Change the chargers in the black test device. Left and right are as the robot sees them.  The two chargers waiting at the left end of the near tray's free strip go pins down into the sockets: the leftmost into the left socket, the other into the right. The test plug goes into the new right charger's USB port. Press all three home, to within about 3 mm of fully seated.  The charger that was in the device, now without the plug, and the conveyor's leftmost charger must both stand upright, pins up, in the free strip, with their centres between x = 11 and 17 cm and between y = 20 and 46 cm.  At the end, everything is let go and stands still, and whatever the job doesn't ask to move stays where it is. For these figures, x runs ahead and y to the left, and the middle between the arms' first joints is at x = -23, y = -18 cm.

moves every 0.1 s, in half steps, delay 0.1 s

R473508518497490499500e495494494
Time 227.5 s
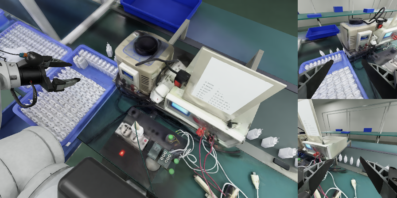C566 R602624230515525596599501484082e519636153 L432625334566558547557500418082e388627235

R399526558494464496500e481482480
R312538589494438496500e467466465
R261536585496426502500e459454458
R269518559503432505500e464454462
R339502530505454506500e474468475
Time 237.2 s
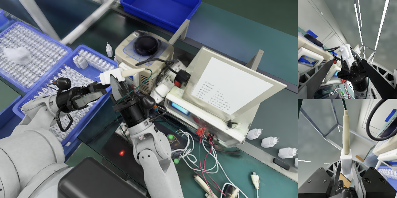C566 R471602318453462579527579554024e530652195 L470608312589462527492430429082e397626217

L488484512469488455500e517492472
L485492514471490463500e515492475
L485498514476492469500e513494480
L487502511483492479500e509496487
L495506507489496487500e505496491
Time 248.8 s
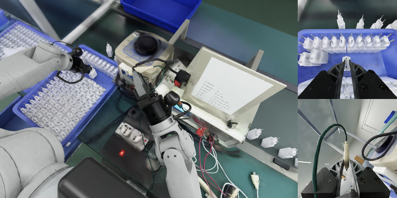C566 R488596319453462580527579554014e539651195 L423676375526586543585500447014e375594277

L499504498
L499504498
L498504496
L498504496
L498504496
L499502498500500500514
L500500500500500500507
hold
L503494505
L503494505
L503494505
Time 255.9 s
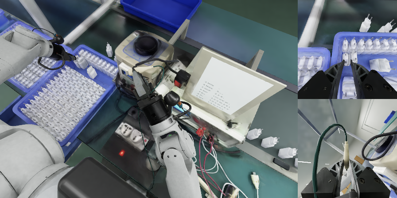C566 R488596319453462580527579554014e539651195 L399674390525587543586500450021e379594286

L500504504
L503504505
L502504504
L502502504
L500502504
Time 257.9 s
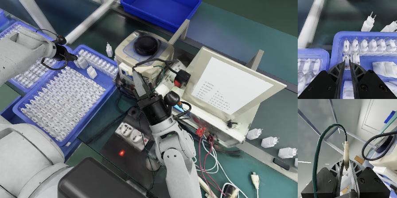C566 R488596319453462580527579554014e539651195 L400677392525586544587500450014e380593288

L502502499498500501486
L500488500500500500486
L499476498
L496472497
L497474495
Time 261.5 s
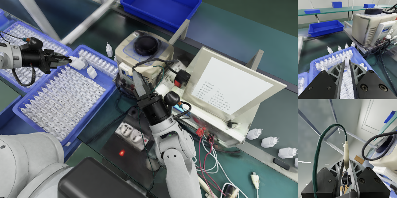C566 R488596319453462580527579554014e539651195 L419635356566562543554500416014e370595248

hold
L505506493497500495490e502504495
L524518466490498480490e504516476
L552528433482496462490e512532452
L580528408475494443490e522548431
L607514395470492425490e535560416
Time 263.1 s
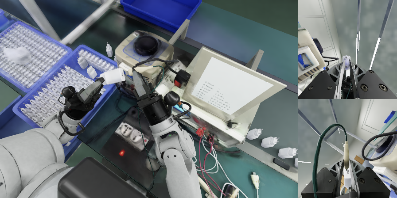C566 R488596319453462580527579554014e539651195 L466606316569445547474421445014e401625211

hold
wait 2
R496502502
R492504502
R492504502
R491504500
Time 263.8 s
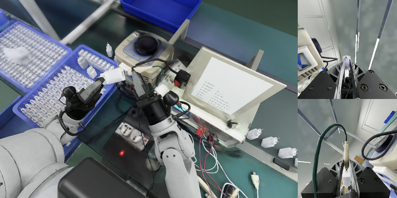C566 R487596319453462580528579554014e538651195 L466606316569444546473421445014e401625211

R491504500
R491504500
R491502500
R491502500
R491504500
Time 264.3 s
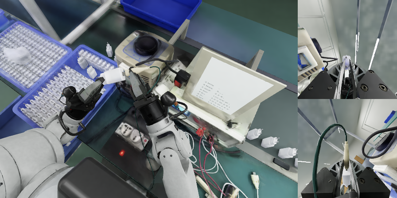C566 R485597319453462580528579554014e537651195 L466606316569444546473421445014e402625211

R491504500
R490504498
R491506500
R491506500
R488506499
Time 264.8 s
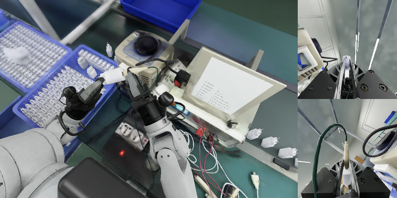C566 R484597319453462580528579554014e537651195 L466606316568444546473421445014e402625211

R487506500
R486508498
R488508497
R490508498
R490506498
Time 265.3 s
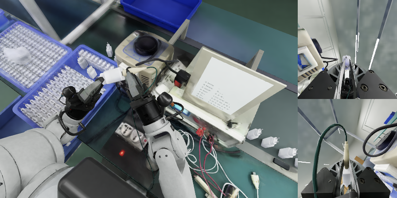C566 R484597319454461580528579554014e536652195 L466606316568444547473421445014e402625211

R490506498
R495504498
R497502499
R497502499
R496502500
R497502499
R497502499
R497502499
R497502499
R497502499
R497502499
R497502499
R497502499500500500526
R500500500500500500526
R505498502501500502519
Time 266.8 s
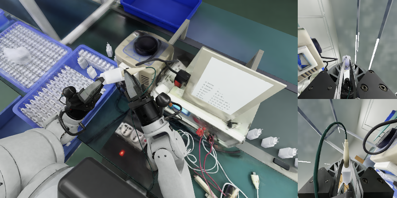C566 R482598318452462579527580554036e536652195 L466606316568444546473421445014e402625211

R508494503
R508496503
R508494503
R508494503
R508494503
R505496502
R504496500
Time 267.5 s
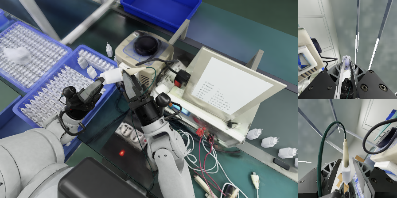C566 R482598319453462579527580554038e536652195 L466606316568444546473421445014e402625211

R503498501
hold
R479508499e490502498
R440524496e471504496
R426532489497500499500e467504496
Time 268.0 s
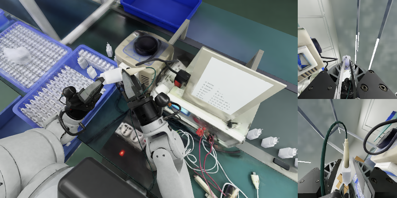C566 R478599319454461580528579555038e534652195 L466606316568444546473421445014e402625211

R456520492e482502495
R488508497
R498504501
R498504501
R498504501
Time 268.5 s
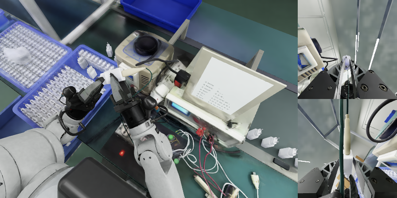C566 R473602318454462580528579554038e531652194 L466606316568444546473421445014e402625211

R498504501
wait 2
R500500500500500500462
R500500500500500500462
R500500500500500500477
R500500500500500500478
R500500500500500500478
hold
L500500500500500500530
L500500500500500500530
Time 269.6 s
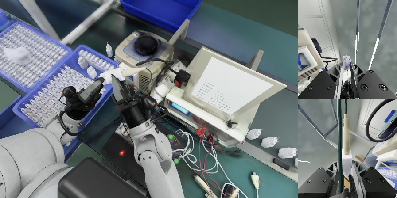C566 R473602318454462580528579554024e531652194 L466606316568444546473421445020e402625211

L500500500500498500523
L500500500500498500505
hold
hold
hold
R503496492507498492490e513498500
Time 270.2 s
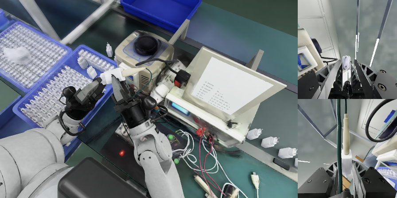C566 R473602318454462580528579554024e534652194 L466606316568444547473421444043e402625210

R507490468521492470490e547494495
R513490440534486441490e586482489
R518502418540480418490e616468486
R522528407539476406490e629452482
R533552408530476403490e625438482
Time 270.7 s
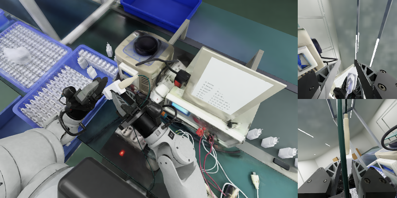C566 R474605301423479561551537577023e551646191 L466606316568444547473421444043e402625210

R545564423520480408490e608432481
R550556442512486425490e582440485
R537532466507492454490e548460490
R516510488503498483490e520482495
R505500497
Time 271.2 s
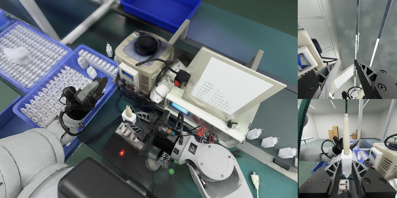C566 R483618288416519551552501585023e570634188 L466606316568444547473421444043e402625210

hold
hold
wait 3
R498504501e494506501
R492524506501500497490e473522500
R485550514500500496490e450540498
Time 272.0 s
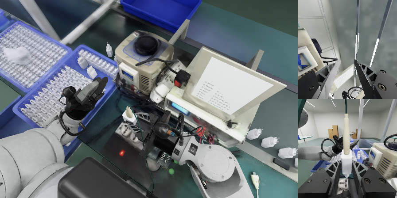C566 R483620288417520551552498585023e568636187 L466606316568444547473421444043e402625210

R481570516496500495490e433546495
R477576511492500497490e425544492
R477568507492500497490e430536489
R484546503493500499490e454522493
R494518501e480508496
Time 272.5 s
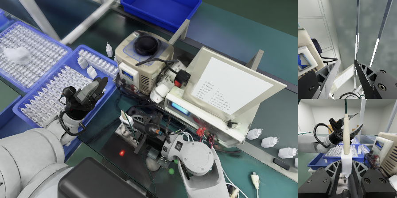C566 R478636291417526550552499586023e555645186 L466606316568444547473421444043e402625210

R500506500
hold
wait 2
R500504500
R500506500
R500508500
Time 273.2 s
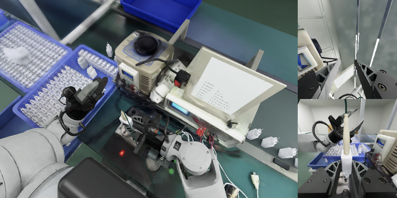C566 R478637291417526550552500585023e553645185 L466606316568444547473421444043e402625210

R500510500
R500510500
R499510498
R499510498
R499510498
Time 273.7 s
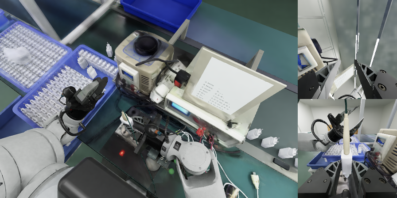C566 R478638291417526550552500585023e552645185 L466606316568444547473421444043e402625210

R499510498
R499510498
R499508498
R499506498
R500504500
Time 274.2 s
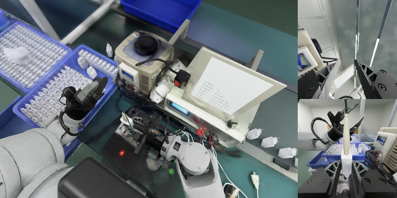C566 R478640291417526550552500585023e552645184 L466606316568444547473421444043e402625210

hold
hold
R500506500
R500510500
R500512500
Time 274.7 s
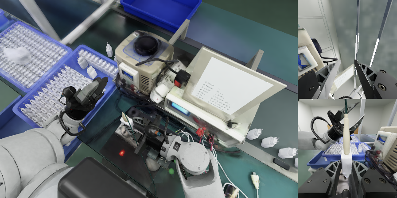C566 R478641291417526550552500586023e552645184 L466606316568444547473421444043e402625210

R500512500
R500510500
R500508500
R500508500
R500512500
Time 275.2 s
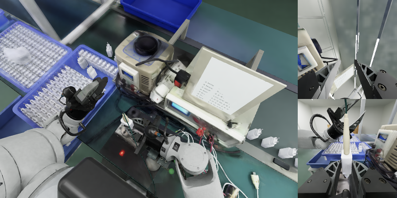C566 R478642291417525550552500586023e552645184 L466606316568444547473421444043e402625210

R500514500
R500516500
R500518500
R500520500
R502522499
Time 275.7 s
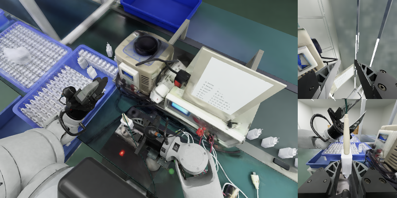C566 R478643291417524550551499586024e552645183 L466606316568444547473421444043e402625210

R502524499
R503522501
R503516501
R503516501
R503516501
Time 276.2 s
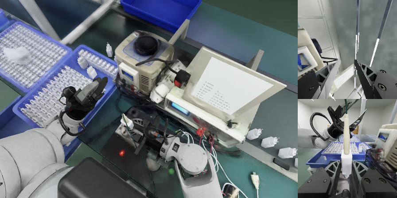C566 R478644291417524550551499586024e552645183 L466606316568444547473421444043e402625210

R503516501
R503516501
R503516501
R503516501
R503516501
R503516501
R503516501
R503516501
R503516501
R500508500496502497516
R500500500496502497516
R500498500497500499512
R500496500
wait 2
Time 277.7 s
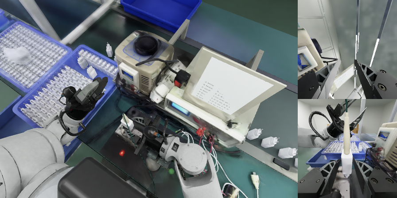C566 R478644291417526550552500586038e552645184 L466606316568444547473421444043e402625210

hold
R501474502e500502509
R502430504e503504525
R501416502e506504530
R500450500e503502516
R500486500
hold
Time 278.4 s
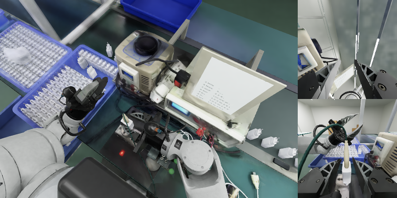C566 R478633291417526550552500586038e553646188 L466606316568444547473421444043e402625210

hold
hold
R500498500500500500463
R500498500500500500463
R500498500500500500478
R500498500500500500488
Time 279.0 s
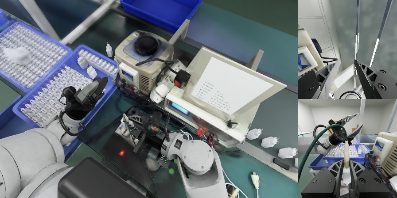C566 R478633291417526550552500585014e553646188 L466606316568444547473421444043e402625210

R500498500500500500488
R500498500500500500488
R500486500
R500474500
R500466500
R497464499
R500486500
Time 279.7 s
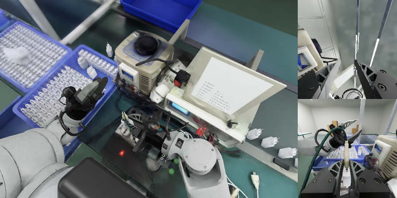C566 R478628291418526550552500585014e553646190 L466606316568444547473421444043e402625210

R500496500
hold
hold
R498496501502500504490e499500498
R491482504503502510490e495502498
R486466511502504521490e489506501
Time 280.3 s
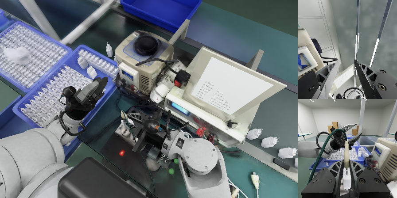C566 R477625292417523551552501585014e552646191 L466606316568444547473421444043e402625210

R479448517502502532490e484508503
R483438524500504542490e480508505
R490428529498508550490e478510504
R500428536493512554490e475510503
R512430543488514557490e473510504
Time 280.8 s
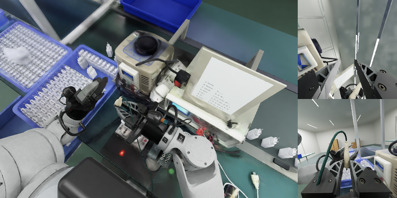C566 R474605299418487556553523582014e547648192 L466606316568444547473421444043e402625210

R524440549484514559490e471510505
R534454552480516559490e471508505
R538474555474516557490e473508504
R537490553472512552490e474506506
R534506548473510544490e476506505
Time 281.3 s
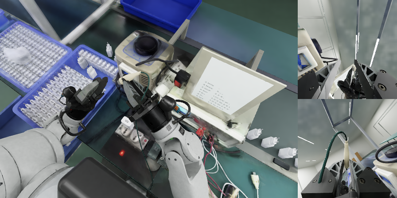C566 R484593312442461572540563566014e541650194 L466606316568444547473421444043e402625210

R528514540475508536490e481504502
R517518530479504526490e486504503
R509514518487502515490e492502502
R502508508495502507490e496500500
R499508503
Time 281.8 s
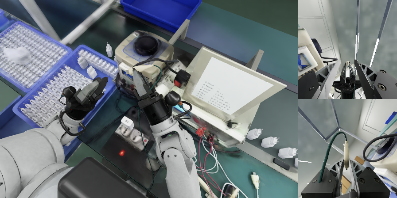C566 R489595319453461579527579555014e538651195 L466606316568444547473421444043e402625210

R498506501
R498506501
R498506501
R498506501
R498504501
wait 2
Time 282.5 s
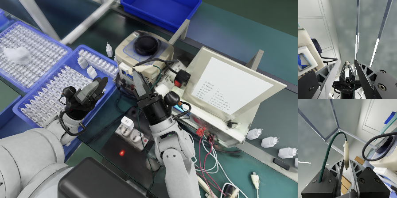C566 R488595319454461580527579555014e537651194 L466606316568444547473421444043e400624211

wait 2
L499512503500500509500e489494505
L495546509502500532500e469482513
L484594517507502564500e440464527
L460628528511502590500e417444540
L427640542517504608500e407426556
L394630556524508613500e408414572
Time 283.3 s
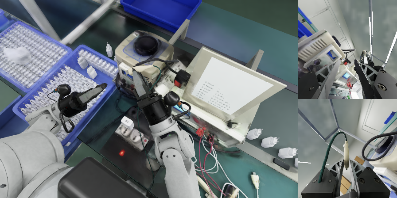C566 R488596319454461580527579555014e537651194 L458630322590491543522425437043e388614219

L371604574530512612500e416410583
L370568590534514606500e431412591
L382532600534516592500e447420592
L407504597530516575500e464432586
L437490582524514555500e479450570
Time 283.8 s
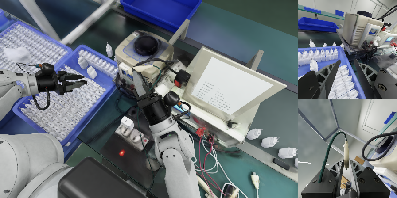C566 R488596319454461580527579555014e537651194 L427646344572555542557487419043e372596237

L467488552515510531500e488470544
L488494521505504511500e496488520
L497500504
hold
hold
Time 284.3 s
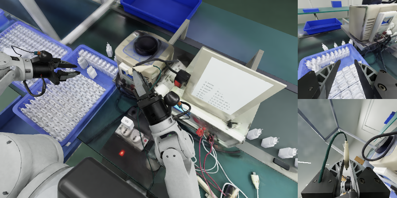C566 R488596319454461580527579555014e537651194 L423645351566561543554500416043e370591247

hold
L497508512498496501500e501504511
L490530543492486502500e500514536
L479554579482474504500e503524570
L470568603476466510500e507524597
L460568613475464517500e514516611
L448558608476466525500e520504610
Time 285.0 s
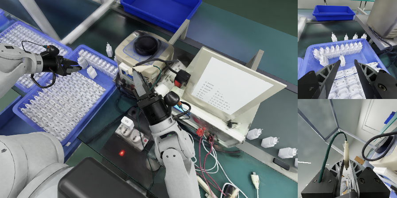C566 R488596319454461580527579555014e537651194 L415660369549575545574491434043e371594261

L439534594481468529500e523492598
L443510575488474526500e522484576
L463498547494486516500e515486548
L485496520497494508500e508494521
L496496506
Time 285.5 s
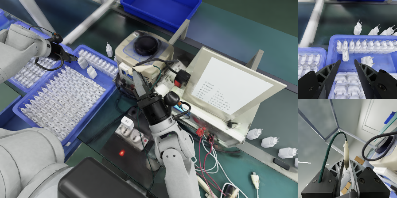C566 R488596319454461580527579555014e537651194 L402666384525587543587500450043e375593278

L502496504
hold
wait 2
L504506503e501492506
L508522512499502498500e506472526
L511544519e517454548
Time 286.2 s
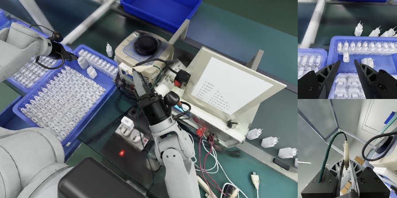C566 R488596319454461580527579555014e537651194 L404666386527586544586499450043e376590282

L508560521e527450560
L508562516496500506500e532462560
L502550508496500506500e526478543
L499528498e511492519
L495510498
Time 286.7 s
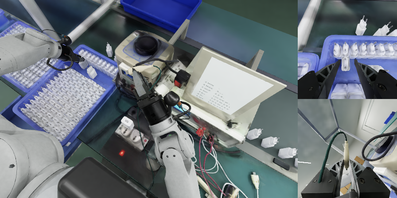C566 R488596319454461580527579555014e537651194 L406677390525587543587500450043e381583292

hold
hold
hold
hold
L500500500500500500460
L500500500500500500460
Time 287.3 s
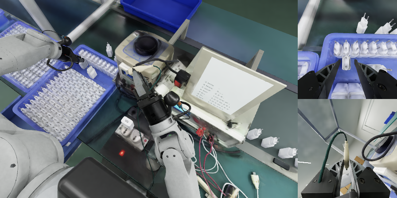C566 R488596319454461580527579555014e537651194 L406677391525587543587500450028e381582292

L500500500500500500472
L500500500500500500487
L500500500500500500486
L500500500500500500486
L499488498
L499476498
L502468499
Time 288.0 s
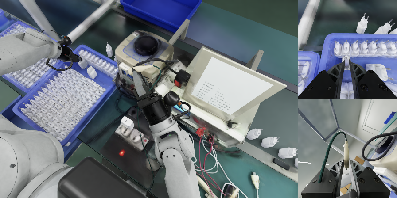C566 R488596319454461580527579555014e537651194 L406675390524587543587500450014e381583291

L503468501
L501468502
L500468500
L500472500
L500472500
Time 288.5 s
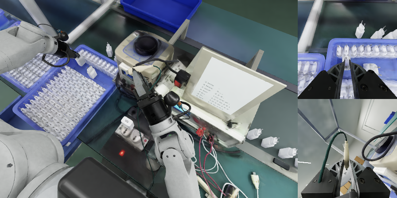C566 R488596319454461580527579555014e537651194 L406668390525587543587500450014e378584288

L499470498
L500468500
L500468500
L500468500
L500470500
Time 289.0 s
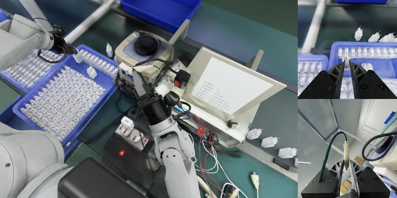C566 R488596319454461580527579555014e537651194 L405660390525587543587500450014e377585285

L500474500
L498472496505500497490
L497470495507500496490
L496472491506498495490
L496470493506498495490
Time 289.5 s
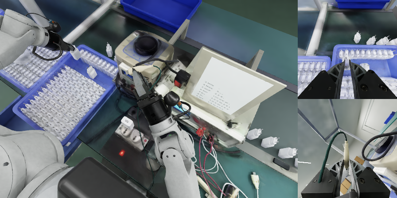C566 R488596319454461580527579555014e537651194 L405654389526585546587500450014e375587281

L494470492506500495490
L495472494509500496490
L496484495
L497494499
hold
